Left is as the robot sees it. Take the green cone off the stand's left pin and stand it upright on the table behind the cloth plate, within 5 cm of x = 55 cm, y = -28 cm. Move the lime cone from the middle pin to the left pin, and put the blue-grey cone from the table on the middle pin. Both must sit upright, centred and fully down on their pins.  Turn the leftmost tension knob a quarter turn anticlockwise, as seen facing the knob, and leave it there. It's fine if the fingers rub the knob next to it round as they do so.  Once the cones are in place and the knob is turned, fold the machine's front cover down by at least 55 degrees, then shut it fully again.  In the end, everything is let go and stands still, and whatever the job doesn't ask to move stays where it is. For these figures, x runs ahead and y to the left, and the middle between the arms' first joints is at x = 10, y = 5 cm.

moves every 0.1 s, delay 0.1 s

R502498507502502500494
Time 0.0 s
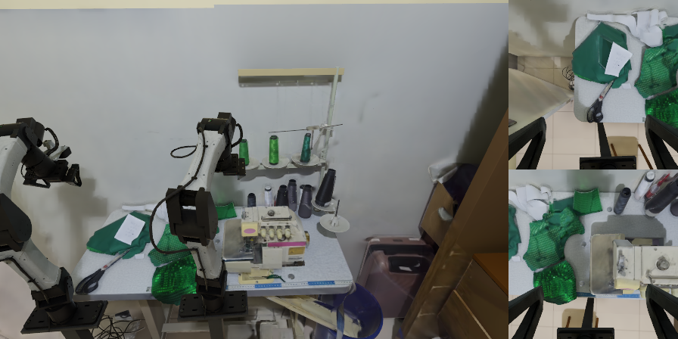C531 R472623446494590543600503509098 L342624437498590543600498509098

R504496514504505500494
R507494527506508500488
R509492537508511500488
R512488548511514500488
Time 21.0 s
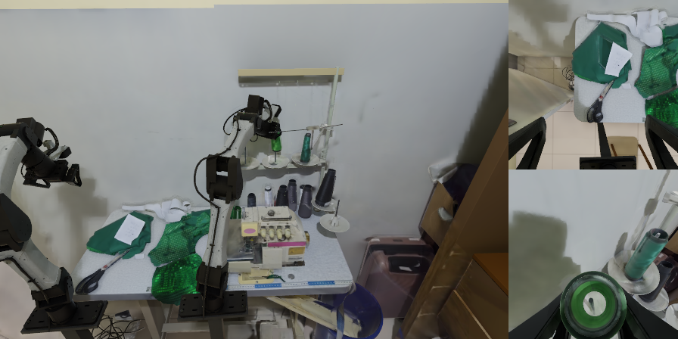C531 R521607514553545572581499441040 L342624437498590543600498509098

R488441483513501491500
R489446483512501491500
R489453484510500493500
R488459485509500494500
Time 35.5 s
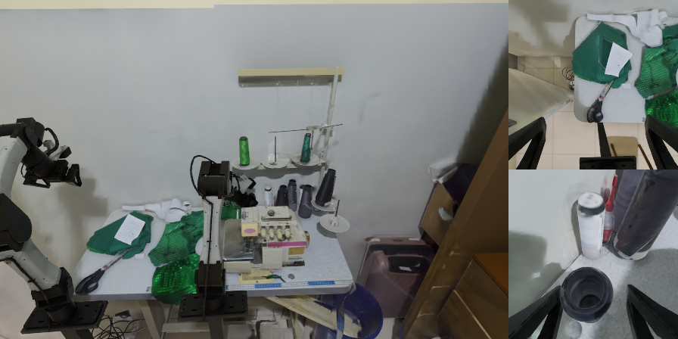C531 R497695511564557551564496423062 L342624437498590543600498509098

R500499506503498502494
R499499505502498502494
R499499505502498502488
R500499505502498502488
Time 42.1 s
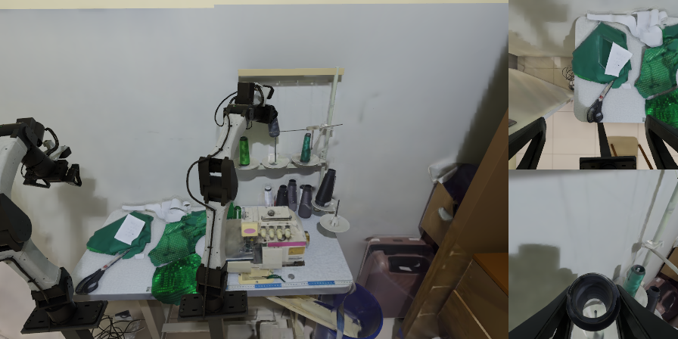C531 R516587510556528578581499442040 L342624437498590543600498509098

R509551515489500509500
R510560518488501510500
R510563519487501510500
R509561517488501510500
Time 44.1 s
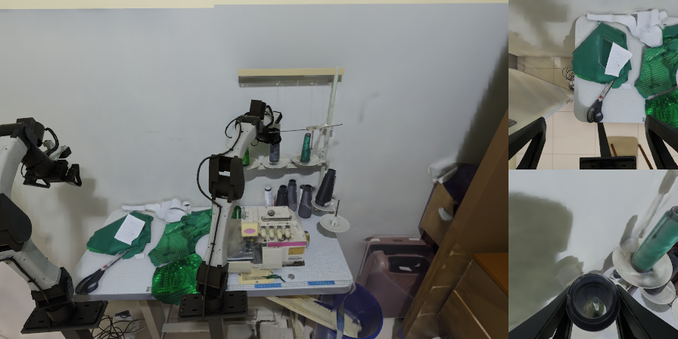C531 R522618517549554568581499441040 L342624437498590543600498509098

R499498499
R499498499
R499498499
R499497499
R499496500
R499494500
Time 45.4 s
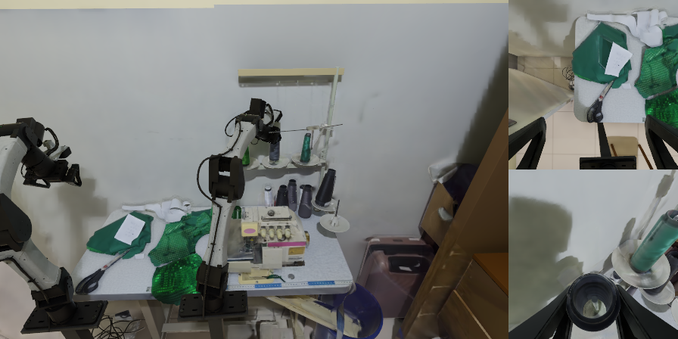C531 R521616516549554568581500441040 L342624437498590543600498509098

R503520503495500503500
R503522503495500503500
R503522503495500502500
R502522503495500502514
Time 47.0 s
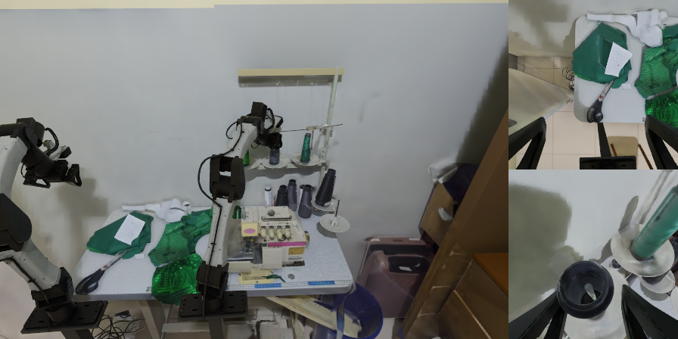C531 R521622514547561564580500440053 L342624437498590543600498509098

R481464483525506503500
R477473476529507507500
R473475471534508509500
R470481463536508513500
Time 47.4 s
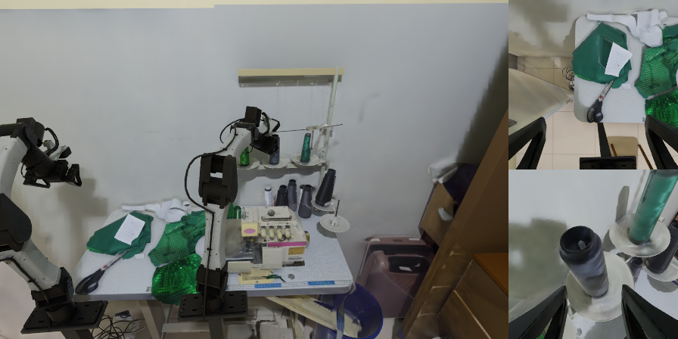C531 R515623505547556569576513437053 L342624437498590543600498509098

R468485458538507516500
R469490453537506521494
R469496451536504525494
R469501447534501532488
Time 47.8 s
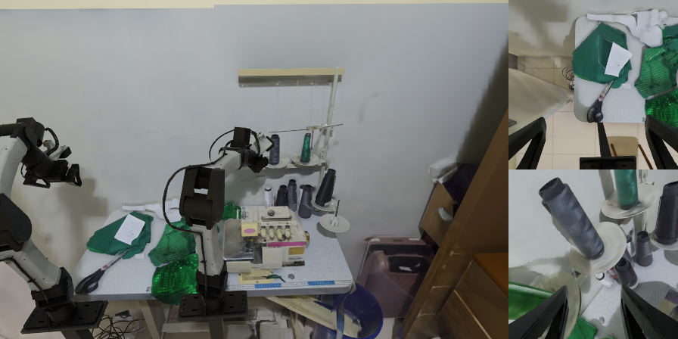C531 R505630486544545578564545438047 L342624437498590543600498509098

R469508443533499537488
R472513440529497542489
R475517437526496545494
R475518439523493547500
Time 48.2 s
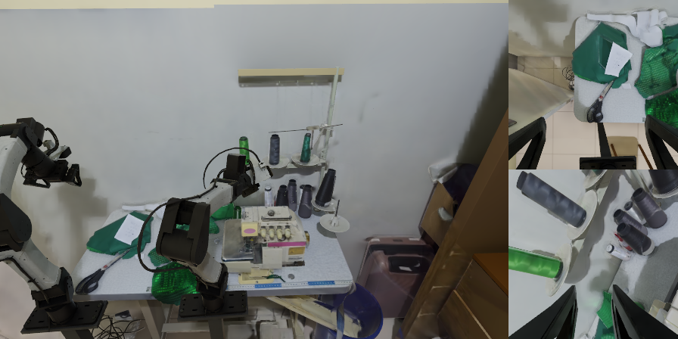C531 R499638467532539586542576450034 L342624437498590543600498509098

R472521441520490548500
R473522445517487547500
R473526446514484547500
R478530451512485544500
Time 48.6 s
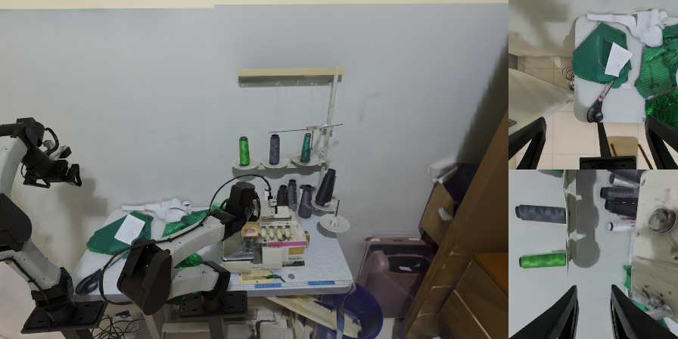C531 R498645445518530594502595469032 L342624437498590543600498509098

R481531455511485541500
R486533464510486537500
R492531471510488532500
R496530481508489527500
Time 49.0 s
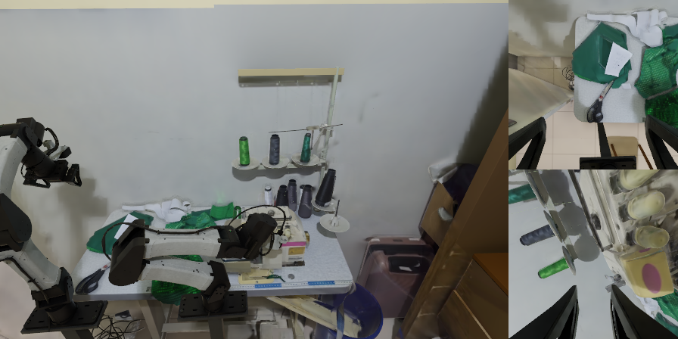C531 R503657429508527596462590478032 L342624437498590543600498509098

R500526487508492523500
R504514494508493515500
R507509496507495511500
R507504498506496507500
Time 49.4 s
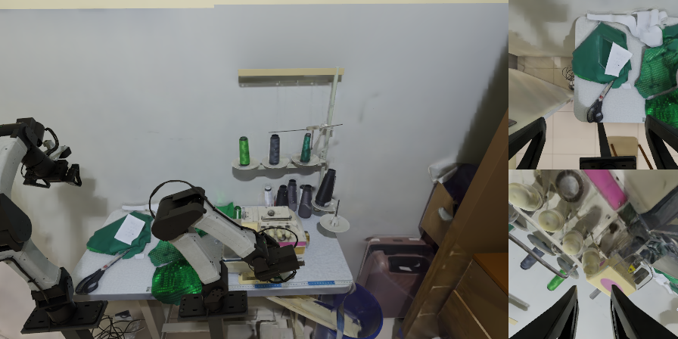C531 R506670424496526597434572478032 L342624437498590543600498509098

R506502499505497506500
R500498500505498503500
R496494501505498501500
R494492501504499500500
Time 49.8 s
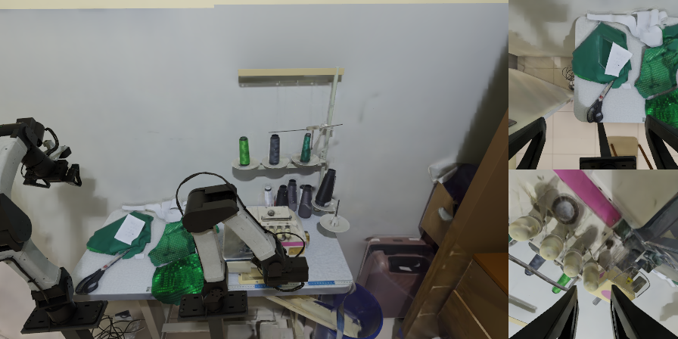C531 R510673424492524597430567477032 L342624437498590543600498509098

R495491501504499500500
R495492501504499501500
R495492501504499501500
R496493501503500501500
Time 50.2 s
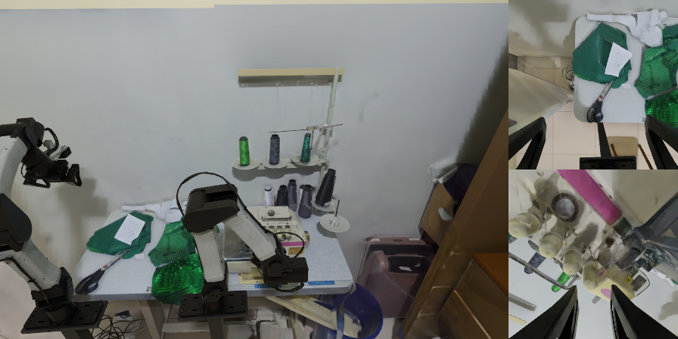C531 R509673424491523597430568478032 L342624437498590543600498509098

R497495501
R498496501
R498498500
R498501500
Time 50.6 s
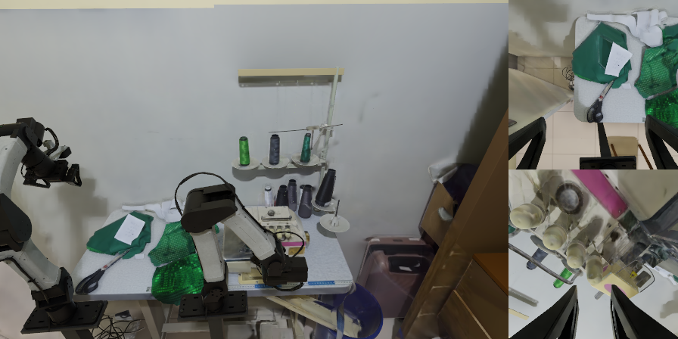C531 R509671424492521597431569479032 L342624437498590543600498509098

R498502500
R498502500
R499502500
hold
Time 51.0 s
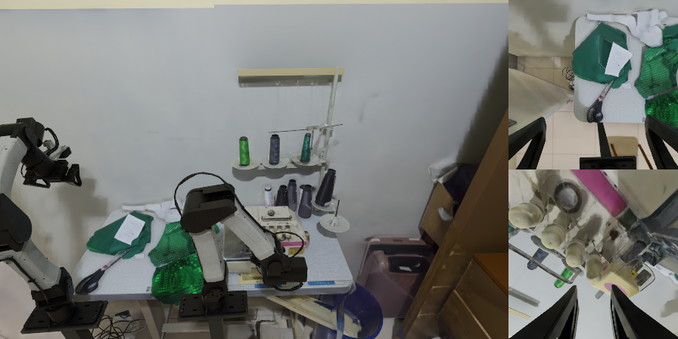C531 R508671424492521597429568480032 L342624437498590543600498509098

hold
hold
R506500506500501498500
R512499513500502498500
R511498516501502497500
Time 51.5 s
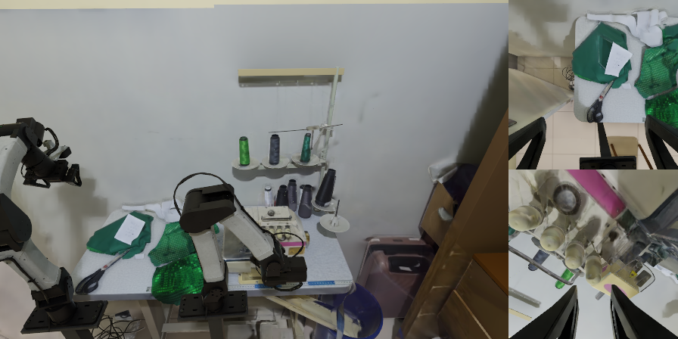C531 R508671425492521598428567480032 L342624437498590543600498509098

R510498517501502497500
R508500514500502498500
R507500513499501497500
R506501510498501497500
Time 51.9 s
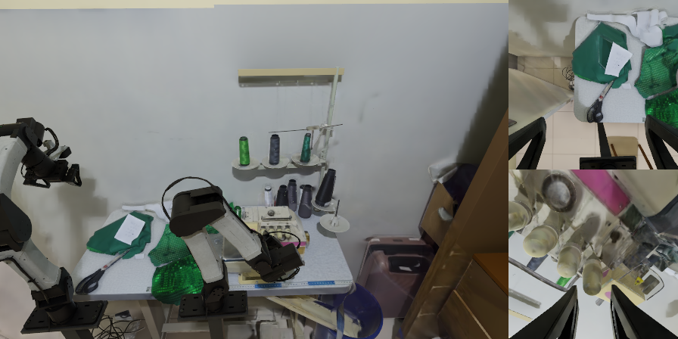C531 R507672429491519598427566481032 L342624437498590543600498509098

R504503507498501497500
R504503504498502497500
R505502502498502496500
R507501502498502496494
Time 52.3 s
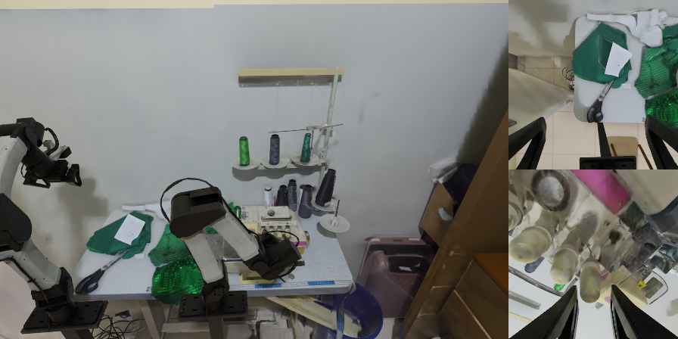C531 R506672431490519598427565480032 L342624437498590543600498509098

R507501502498501495494
R506502502498501496488
R506502502498501496488
R505501501498501496488
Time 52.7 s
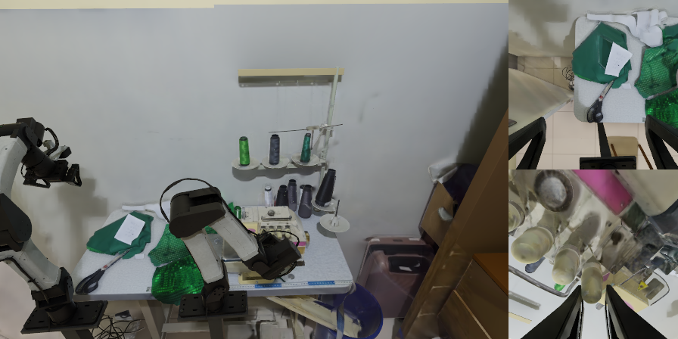C531 R507672431491519598427566481021 L342624437498590543600498509098

R504502501498501498489
R504502501498501498494
R504502501498501498494
R503502501500498484494
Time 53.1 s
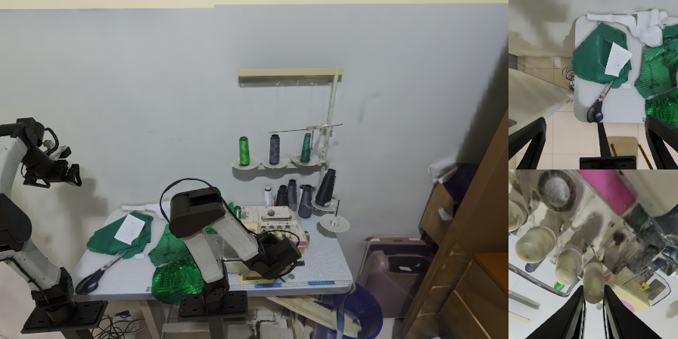C531 R507672431491519598428567481019 L342624437498590543600498509098

R503502501501495469504
R503502501503491450500
R504502501504488436500
R504501501505486426500
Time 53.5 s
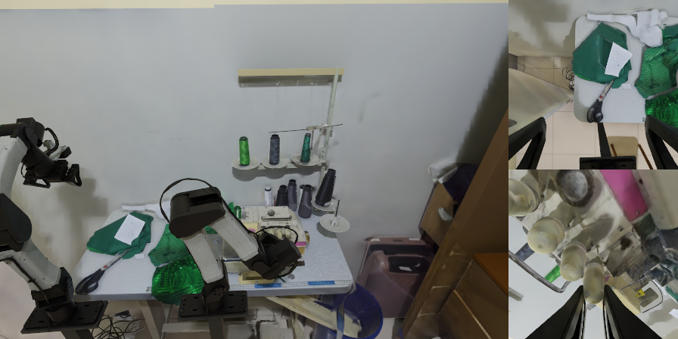C531 R507672431491519598454586479019 L342624437498590543600498509098

R504501501506485420500
R505500501506485421500
R505500501506485423500
R505499501505487431500
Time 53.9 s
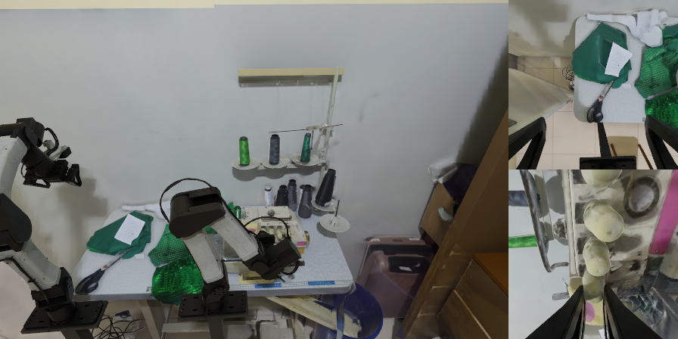C531 R507672431491520597514597481019 L342624437498590543600498509098

R505498502505488439500
R505498502504491455500
R505497502503494467500
R504497502502496479500
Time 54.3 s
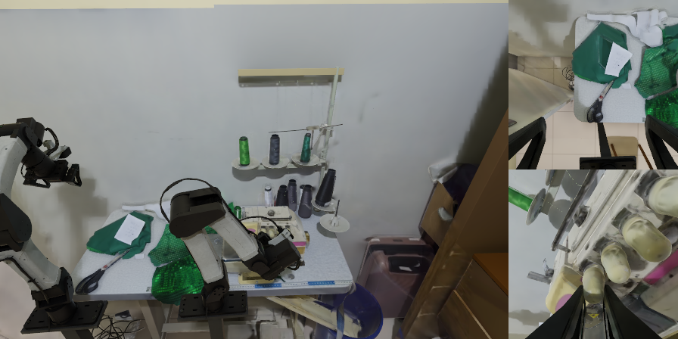C531 R507673431491522597561579488019 L342624437498590543600498509098

R504496502502497486500
R504496502501498490514
R504496502501499492513
R504496502501499494509
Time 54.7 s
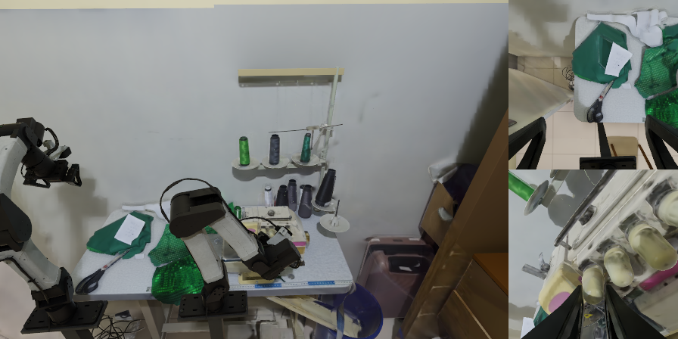C531 R507673431491523597570571490027 L342624437498590543600498509098

R502496500502499497500
R501496500
R501496500
R494497493502498501500
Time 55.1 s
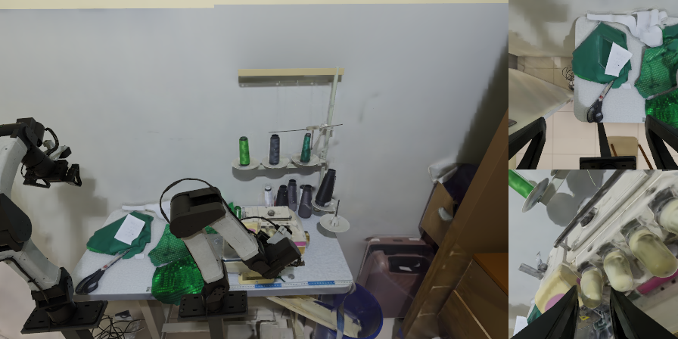C531 R507673431492523597572568490031 L342624437498590543600498509098

R487498486501496502500
R487494481502496500500
R488492478503496499500
R490495481503497498500
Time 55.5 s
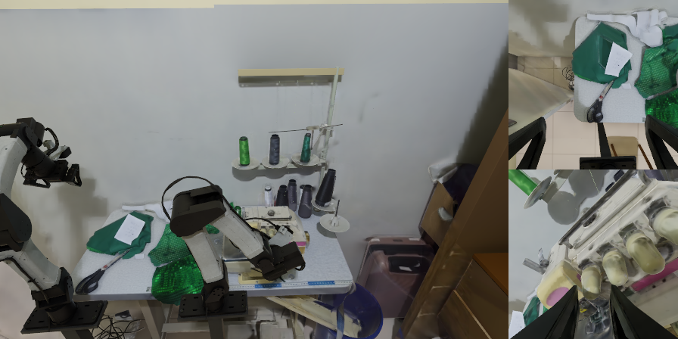C531 R509671428491524597577563491031 L342624437498590543600498509098

R490498486503497498500
R489502491503497497500
R493503494503498496500
R499508495502498492500
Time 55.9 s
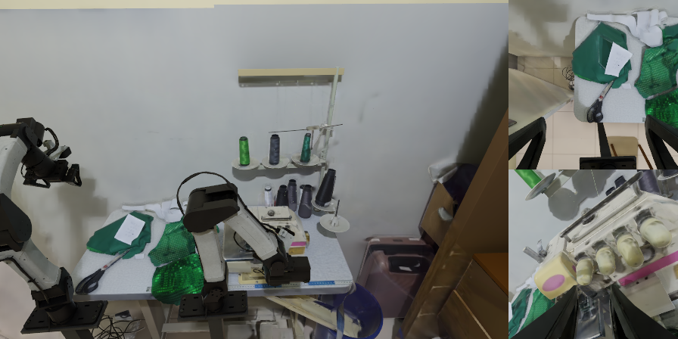C531 R511672424491525597584554494031 L342624437498590543600498509098

R502512496502498488500
R507520496501498483540
R511526497500497478540
R511531498499497477539
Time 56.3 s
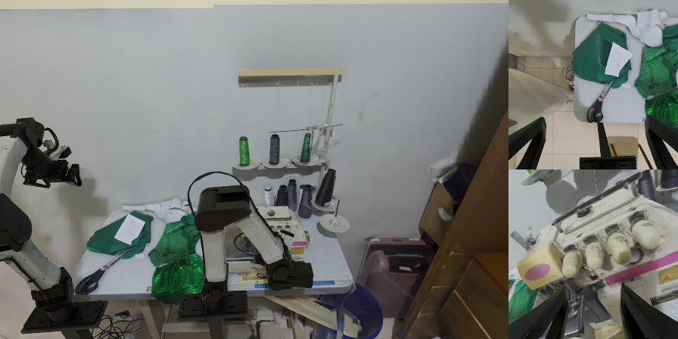C531 R514677423493525597594535497071 L342624437498590543600498509098

R510534498498497477519
R506534499498497480510
R502533500497497483500
R498531501497497487500
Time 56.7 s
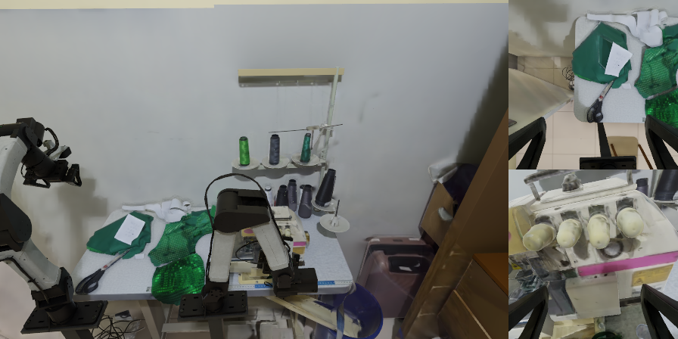C531 R519685423496527596599513500089 L342624437498590543600498509098

R496529502497497490500
R493526504497498494500
R491523506497498497500
R485519507498499503500
